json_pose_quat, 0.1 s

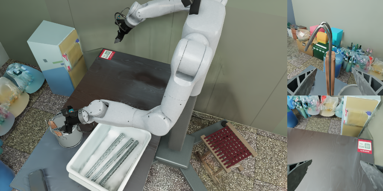R 515 -265 359, 57 9 -81, 14 -99 -1, 82. L 568 401 321, 86 39 -33, 45 -88 11, 61. Camera -41 822 1327, 20 -58 -79, -95 -33 0
{"right": {"position": [0.515, -0.265, 0.359], "rotation": [0.025, -0.950, -0.068, -0.303], "gripper": 0.082}, "left": {"position": [0.568, 0.401, 0.321], "rotation": [0.089, -0.786, -0.223, -0.570], "gripper": 0.061}}

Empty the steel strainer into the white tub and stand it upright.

{"left": {"position": [0.523, 0.382, 0.346], "gripper": 0.083}}
